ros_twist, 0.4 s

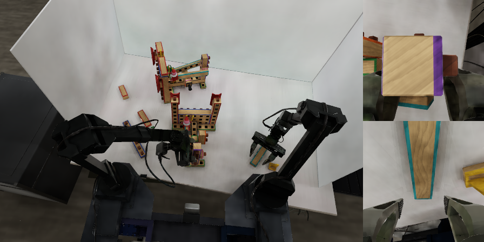R 180 -306 40, -42 28 -86, -58 -82 2, 60. L 140 -7 130, 4 -50 -87, -100 -6 -1, 43. Camera -197 31 996, 50 3 -87, 7 -100 1

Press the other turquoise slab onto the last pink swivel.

right_twist: {linear: {x: -0.015, y: 0.011, z: -0.032}, angular: {x: -0.01, y: -0.01, z: 0.01}}
right_gripper: {position: 0.061}
left_twist: {linear: {x: 0.000, y: 0.000, z: 0.000}, angular: {x: 0.00, y: 0.00, z: 0.00}}
left_gripper: {position: 0.000}
